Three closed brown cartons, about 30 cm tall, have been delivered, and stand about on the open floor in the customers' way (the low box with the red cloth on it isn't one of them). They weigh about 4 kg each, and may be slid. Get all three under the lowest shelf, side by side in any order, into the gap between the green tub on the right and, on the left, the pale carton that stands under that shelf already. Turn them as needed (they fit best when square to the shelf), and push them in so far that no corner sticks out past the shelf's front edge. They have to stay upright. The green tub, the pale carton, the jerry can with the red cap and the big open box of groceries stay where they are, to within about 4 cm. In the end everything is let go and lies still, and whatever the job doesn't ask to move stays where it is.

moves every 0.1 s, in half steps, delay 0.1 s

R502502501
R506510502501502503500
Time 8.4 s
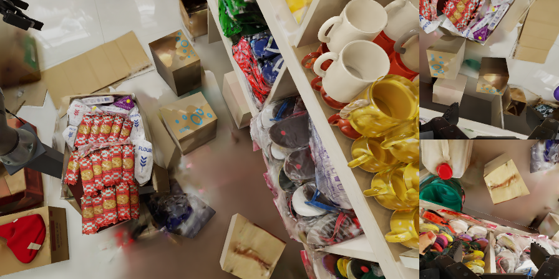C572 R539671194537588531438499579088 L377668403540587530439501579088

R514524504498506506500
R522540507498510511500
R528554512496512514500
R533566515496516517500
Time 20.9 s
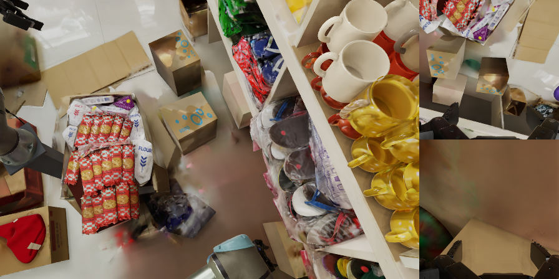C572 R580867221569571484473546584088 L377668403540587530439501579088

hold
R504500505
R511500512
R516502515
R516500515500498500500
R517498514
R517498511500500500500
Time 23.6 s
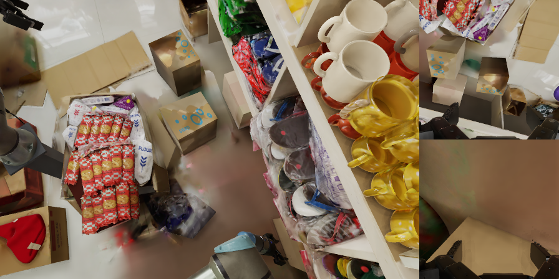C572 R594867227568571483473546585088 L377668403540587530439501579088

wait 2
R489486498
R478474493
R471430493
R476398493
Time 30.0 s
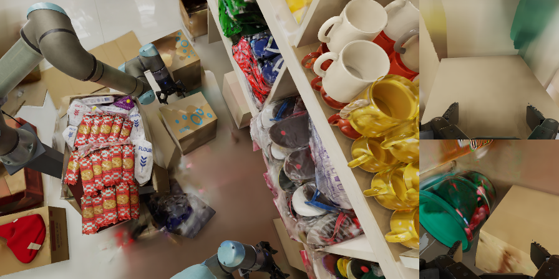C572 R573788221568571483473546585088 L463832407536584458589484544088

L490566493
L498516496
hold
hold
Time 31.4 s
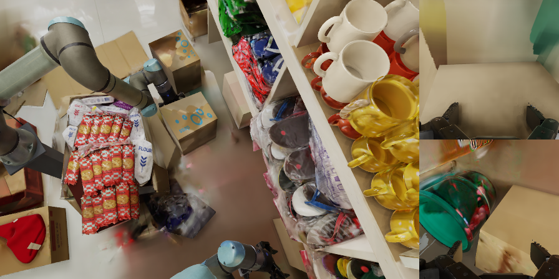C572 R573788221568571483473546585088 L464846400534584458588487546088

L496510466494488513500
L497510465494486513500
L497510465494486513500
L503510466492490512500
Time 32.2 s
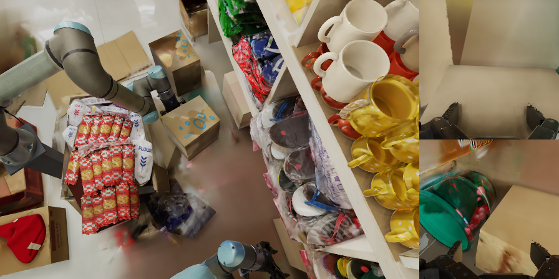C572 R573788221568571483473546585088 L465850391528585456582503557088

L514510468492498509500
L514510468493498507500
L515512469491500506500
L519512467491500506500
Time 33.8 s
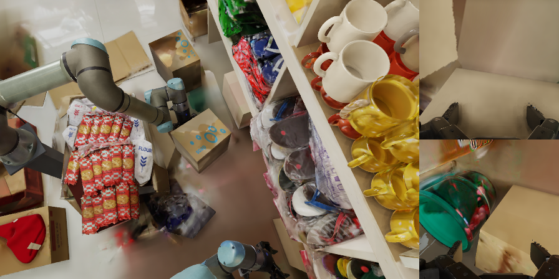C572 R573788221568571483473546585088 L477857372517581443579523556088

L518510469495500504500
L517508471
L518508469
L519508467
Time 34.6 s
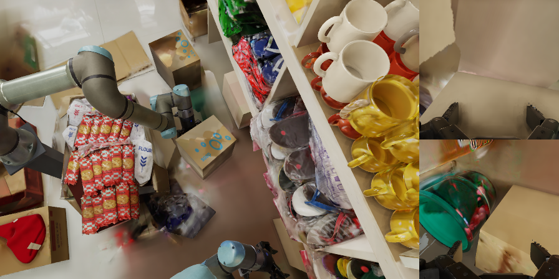C572 R573788221568571483473546585088 L482860364515579441578527556088

L526508457498502503500
L542510444
L520508458
L544510441
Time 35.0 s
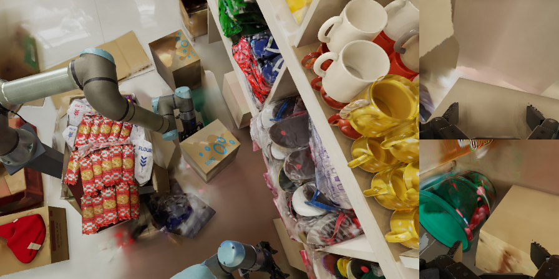C572 R573788221568571483473546585088 L485861360514579441578528556088

L515510462
L542510444499502502500
L519506460
L537508448
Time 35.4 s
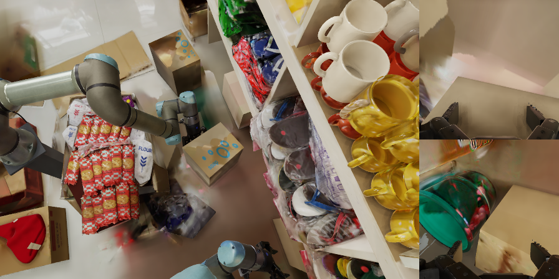C572 R573788221568571483473546585088 L491863353513579440578529555088

L519506460501502503500
L540506443
L519504460
L536500445
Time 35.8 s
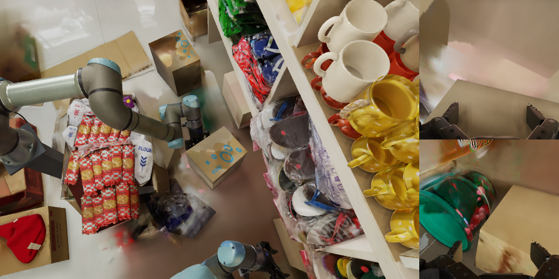C572 R573788221568571483473546585088 L494864348512579440578530555088

L500500500
L500500500500500500500
L476502529
L488496521
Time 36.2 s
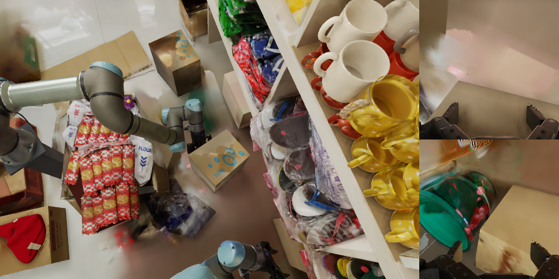C572 R573788221568571483473546585088 L493865348511580440577531556088

L498496506
L503496502
L503496502
L511496495
L518498488
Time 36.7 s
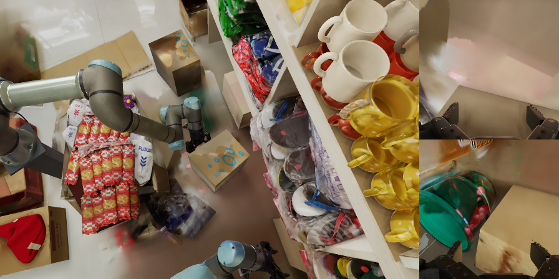C572 R573788221568571483473546585088 L492865349511579440577531556088

L521500483
L513506484
L511504488
L511504488
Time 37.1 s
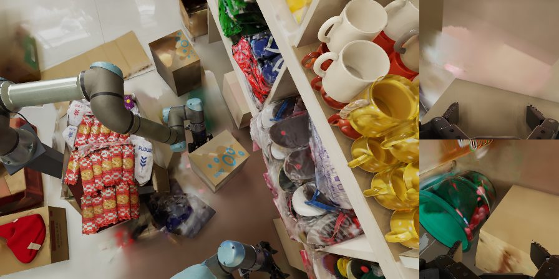C572 R573788221568571483473546585088 L495864347512579440577530556088

L513504487502502501500
L513506487503504499500
L518502483504506498500
L523498477502508497500
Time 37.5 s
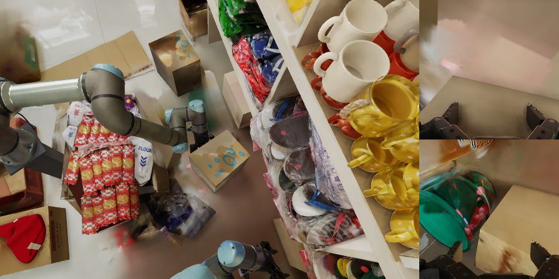C572 R573788221568571483473546585088 L497865346511580441578530555088

L517498482
L518498481501506498500
L518498481501506498500
L518498481
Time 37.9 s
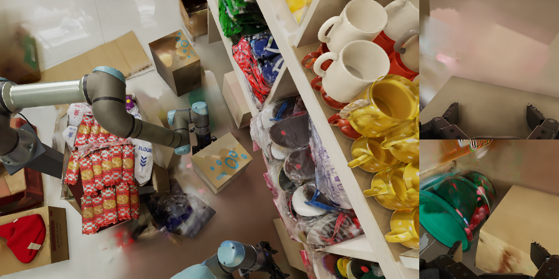C572 R573788221568571483473546585088 L501865343510581442580528553088

L516498479501504498500
L519500479502504497500
L518500481
L515500477
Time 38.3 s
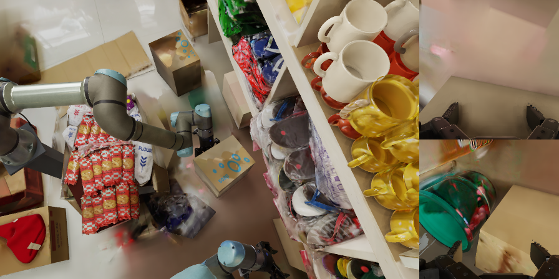C572 R573788221568571483473546585088 L504864340510581442582526551088

L514500476501502498500
L513500477
L512498474502502497500
L525496462503502495500
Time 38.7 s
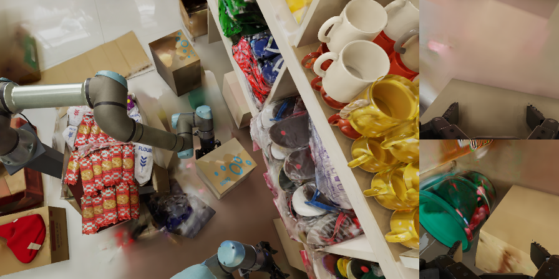C572 R573788221568571483473546585088 L506864337510582443583525551088

L512500474
L513500477
L515500474502500497500
L514500476
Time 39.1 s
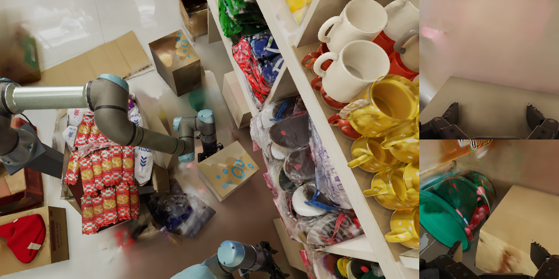C572 R573788221568571483473546585088 L508864333511582444583524551088

L512500474
L512502474502502497500
L511502476
L512500474
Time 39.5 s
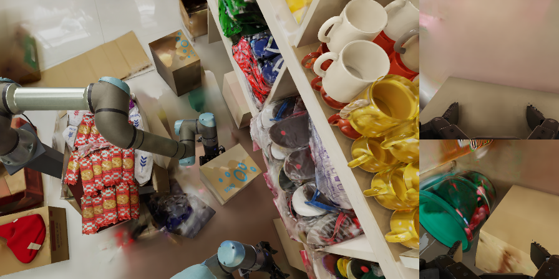C572 R573788221568571483473546585088 L511864330513583445583521551088

L514500476502500497500
L513500477
L512500474
L512500474501500498500
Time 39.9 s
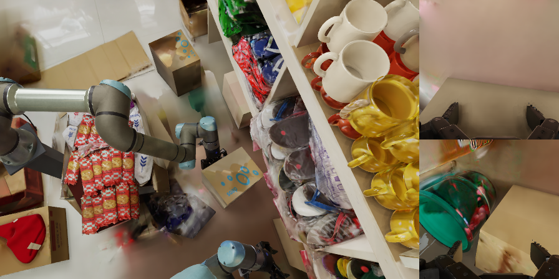C572 R573788221568571483473546585088 L513864326514583446584519551088

L511500476
L512500474502500497500
L515500474503502495500
L513500477
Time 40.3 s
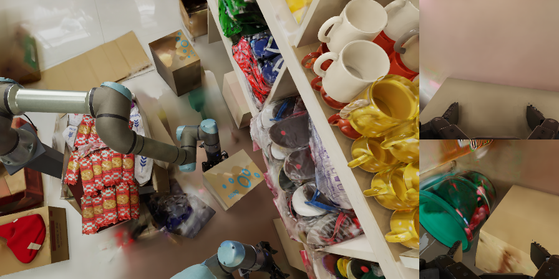C572 R573788221568571483473546585088 L515864323515584447584517552088

L512500474
L514502476501500496500
L513500477
L512500474
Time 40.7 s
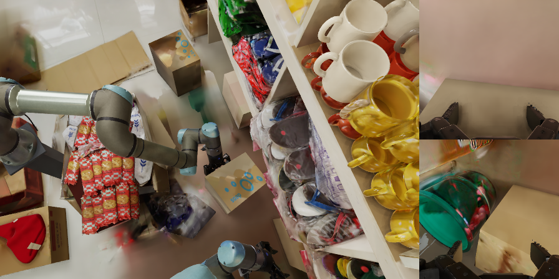C572 R573788221568571483473546585088 L517864319517584448584515552088

L512500474502500497500
L512500474
L512500474503500495500
L512502474
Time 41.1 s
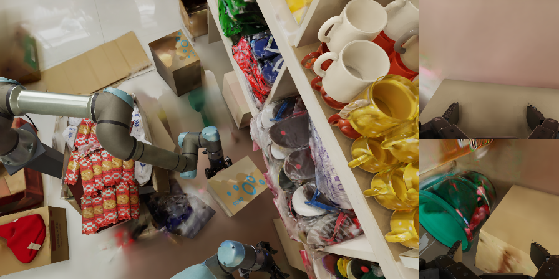C572 R573788221568571483473546585088 L519864316519584449585512552088

L511500476
L512500474502504497500
L515500477503504495500
L514500478503504495500
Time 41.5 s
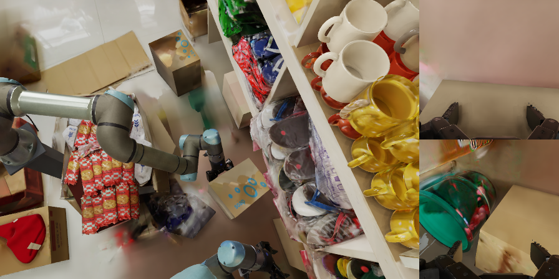C572 R573788221568571483473546585088 L522864313520584450585510552088

L514500478501504496500
L517500478502506497500
L516500479502506497500
L515500477502506497500
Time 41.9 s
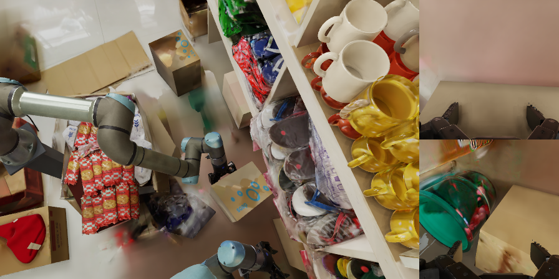C572 R573788221568571483473546585088 L525864310521585451587507550088

L517500478502506494500
L516500479501506496500
L514500478502506497500
L515500477502506497500
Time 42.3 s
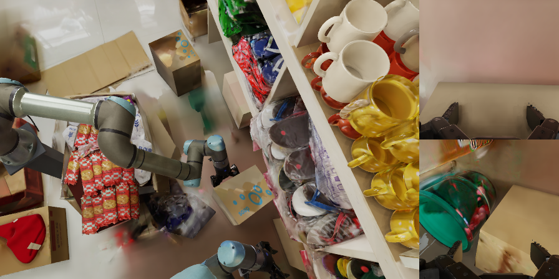C572 R573788221568571483473546585088 L527864307522585451588504547088

L514500478503506495500
L513500477501506496500
L515500477501504496500
L513500477
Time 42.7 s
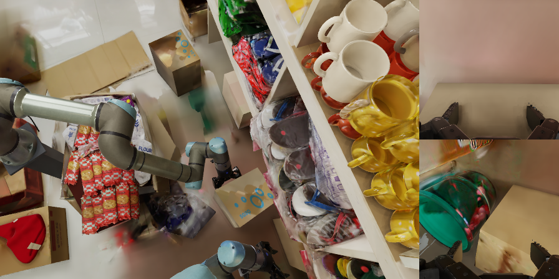C572 R573788221568571483473546585088 L531864304522585452590501544088

L508500481501504498500
L506500484
L499488497
L492474512
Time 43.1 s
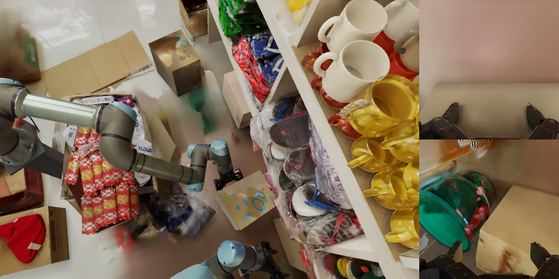C572 R573788221568571483473546585088 L532864302522585452590501543088

L486430524
L489398531
L487376530
L489378531
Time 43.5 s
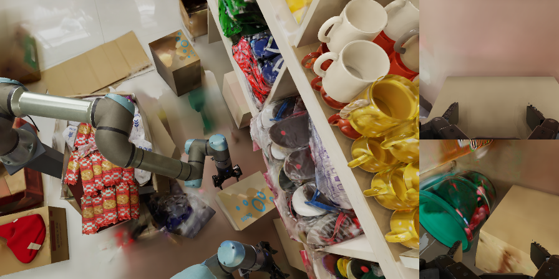C572 R573788221568571483473546585088 L529852305522585452590501543088

L489378531
L489376531
L487378530
L487378530
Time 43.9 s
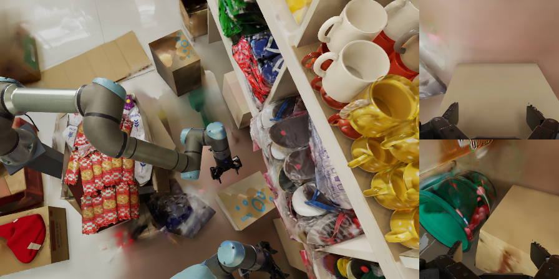C572 R573788221568571483473546585088 L527830311522585452590501543088

L486380529
L485380531
L485380531
L486378532
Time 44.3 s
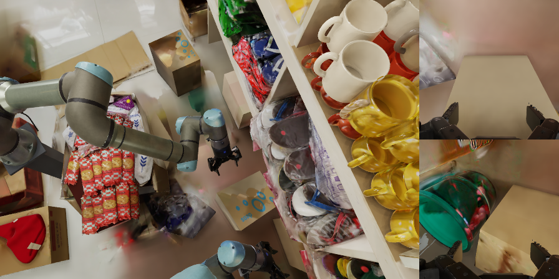C572 R573788221568571483473546585088 L524808316522585452590501543088

L492422519
L497466508
hold
hold
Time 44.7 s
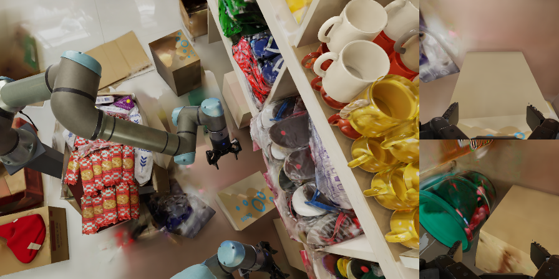C572 R573788221568571483473546585088 L523796319522585452590500543088

L500500500
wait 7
R491504513504498501500
R466516547519494503500
R429530592538488508500
R389538631555482515500
R356534652565476521500
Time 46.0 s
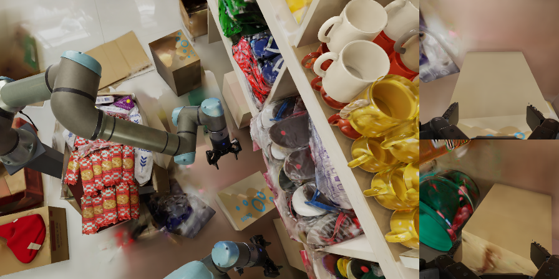C572 R565791232567575497468532589088 L523796319522585452590500543088

R331524654568474528500
R318510641563474532500
R323498618554476534500
R350490588542480528500
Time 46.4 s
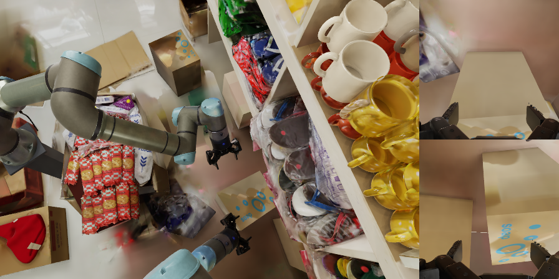C572 R535794258550577539452488587088 L523796319522585452590500543088

R400492554526488519500
R454496522512494508500
R488500504
hold
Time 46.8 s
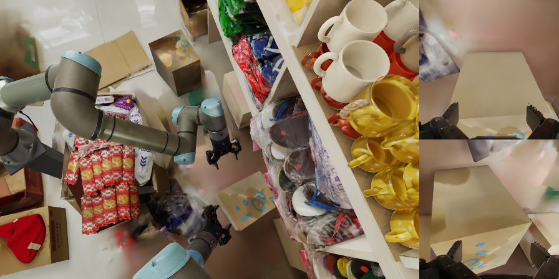C572 R518793268538575554448469580088 L523796319522585452590500543088

hold
hold
R500512500
R500524500
R500534500
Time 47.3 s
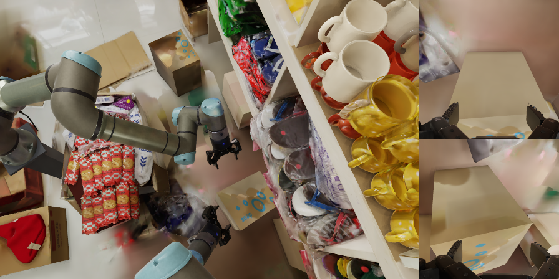C572 R518794268538575554448469580088 L523796319522585452590500543088

R500534500
R502532501
R502532501
R502530501
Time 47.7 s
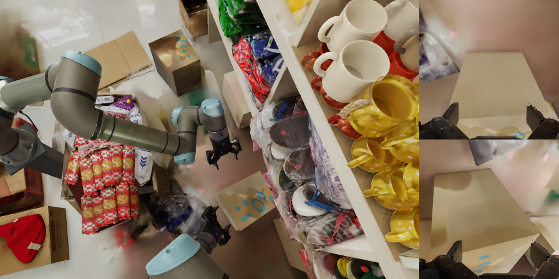C572 R518800268538575554448469580088 L523796319522585452590500543088

R500532500
R502532501
R502532501
R501532503
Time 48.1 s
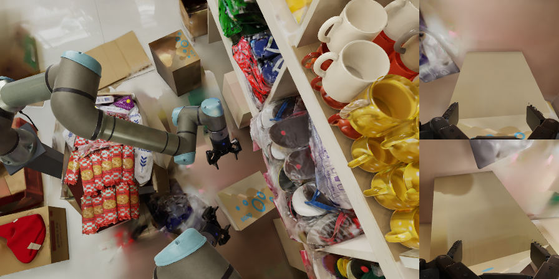C572 R518806268538575554448469580088 L523796319522585452590500543088

R500532500
R500534500
R500532500
R502532501
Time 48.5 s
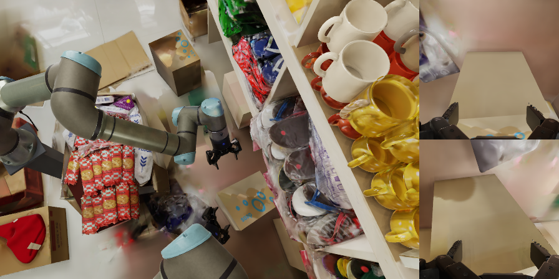C572 R518812268538575554448469580088 L523796319522585452590500543088

R502532501
R502532501
R502532501
R500532500
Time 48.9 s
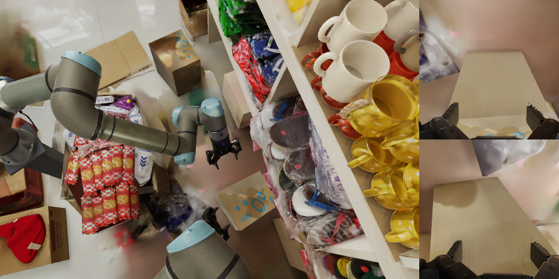C572 R518818268538575554448469579088 L523796319522585452590500543088

R500534500
R500532500
R502532501
R502532501
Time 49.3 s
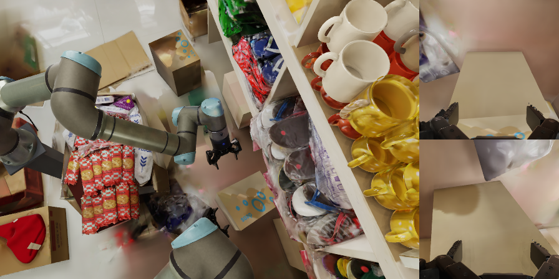C572 R518824268538575554448469579088 L523796319522585452590500543088

R502532501
R500532500
R500532500
R502534501500502500500
